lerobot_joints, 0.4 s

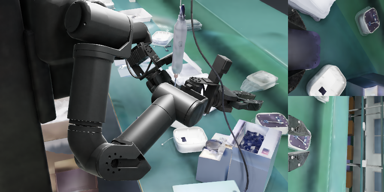R joints 22 -22 -7 -136 -34 34 -29, 477 -338 155, 93 -20 -30, -21 -98 0, 34. L joints -37 25 -61 -119 53 66 14, 354 -124 49, 29 -62 -72, -90 -43 0, 83. Camera -357 -933 754, 48 71 -51, 83 -56 0
{"right_j1.pos": 22.4, "right_j2.pos": -22.4, "right_j3.pos": -7.0, "right_j4.pos": -135.7, "right_j5.pos": -33.8, "right_j6.pos": 33.6, "right_j7.pos": -28.6, "right_grip.pos": 32, "left_j1.pos": -36.5, "left_j2.pos": 24.6, "left_j3.pos": -61.1, "left_j4.pos": -119.1, "left_j5.pos": 52.7, "left_j6.pos": 66.0, "left_j7.pos": 14.2, "left_grip.pos": 76}

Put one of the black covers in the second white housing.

{"right_j1.pos": 22.4, "right_j2.pos": -22.4, "right_j3.pos": -7.0, "right_j4.pos": -135.7, "right_j5.pos": -33.8, "right_j6.pos": 33.6, "right_j7.pos": -28.6, "right_grip.pos": 31, "left_j1.pos": -36.8, "left_j2.pos": 24.7, "left_j3.pos": -61.4, "left_j4.pos": -119.0, "left_j5.pos": 52.5, "left_j6.pos": 65.7, "left_j7.pos": 13.6, "left_grip.pos": 90}
